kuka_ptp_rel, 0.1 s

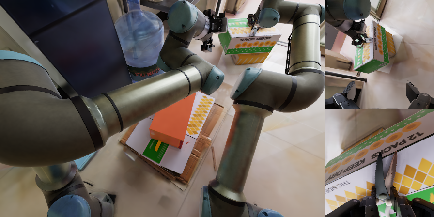R joints 72 -29 19 -110 -94 6, 966 -488 260, 45 -20 -87, 40 92 0, 26. L joints 43 -67 83 -162 -82 241, 683 -175 386, 66 -50 -56, -65 -1 -76, 85. Camera 65 -7 761, 53 7 -85, 6 -100 -4

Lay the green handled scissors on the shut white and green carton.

R: PTP_REL {A1 -0.02, A2 -0.14, A3 0.46, A4 -0.24, A5 0.01, A6 -0.01}
R: GRIP(0.2)
L: GRIP(85.5)
